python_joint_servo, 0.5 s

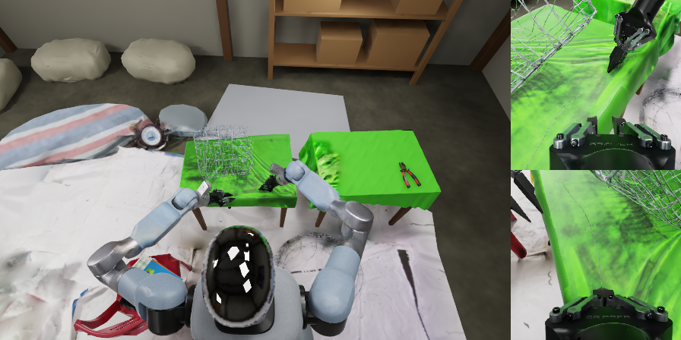R joints 6 62 -53 59 36 -25 -45, 617 -24 10, 15 56 -81, 96 -27 -1, 1. L joints 18 -38 28 -94 -45 34 23, 545 110 55, 41 -58 -71, -82 -57 0, 23. Camera -96 -44 1261, 56 3 -83, 2 -100 -3
right.servo_j([0.110, 1.087, -0.919, 1.025, 0.633, -0.431, -0.789])
right.gripper.move(0.001)
left.servo_j([0.321, -0.655, 0.483, -1.649, -0.781, 0.597, 0.403])
left.gripper.move(0.023)

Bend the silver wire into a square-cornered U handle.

right.servo_j([0.198, 1.075, -0.989, 0.880, 0.555, -0.179, -1.061])
right.gripper.move(0.000)
left.gripper.move(0.022)
